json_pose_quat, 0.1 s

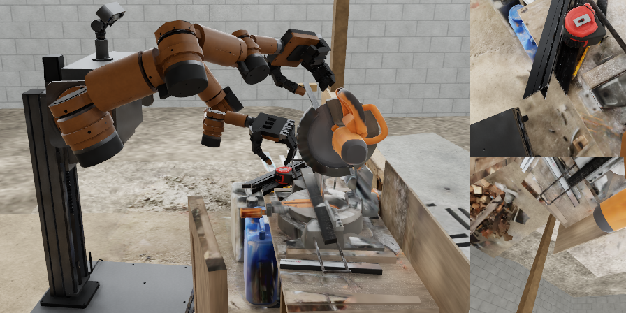R 631 -104 528, 40 -42 -81, -90 -33 -27, 70, tips -94 -71 152, -117 -141 154, -94 -162 152, -37 -90 43, -19 -109 35. L 523 175 173, 0 0 -100, 94 35 0, 57, tips -94 73 150, -107 129 150, -83 148 149, -37 90 43, -19 109 34. Camera 553 -1776 902, -9 93 -34, 99 10 0
{"right": {"position": [0.631, -0.104, 0.528], "rotation": [0.049, 0.757, -0.578, 0.302], "gripper": 0.070, "thumb": [-0.094, -0.071, 0.152], "index": [-0.117, -0.141, 0.154], "middle": [-0.094, -0.162, 0.152], "ring": [-0.037, -0.090, 0.043], "little": [-0.019, -0.109, 0.035]}, "left": {"position": [0.523, 0.175, 0.173], "rotation": [0.000, 0.571, 0.821, 0.002], "gripper": 0.057, "thumb": [-0.094, 0.073, 0.150], "index": [-0.107, 0.129, 0.150], "middle": [-0.083, 0.148, 0.149], "ring": [-0.037, 0.090, 0.043], "little": [-0.019, 0.109, 0.034]}}

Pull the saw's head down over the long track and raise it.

{"right": {"position": [0.637, -0.097, 0.535], "rotation": [0.041, 0.747, -0.600, 0.284], "gripper": 0.069, "thumb": [-0.093, -0.071, 0.151], "index": [-0.117, -0.142, 0.154]}, "left": {"gripper": 0.056, "thumb": [-0.094, 0.072, 0.150], "middle": [-0.082, 0.147, 0.149], "ring": [-0.037, 0.091, 0.043], "little": [-0.019, 0.109, 0.035]}}
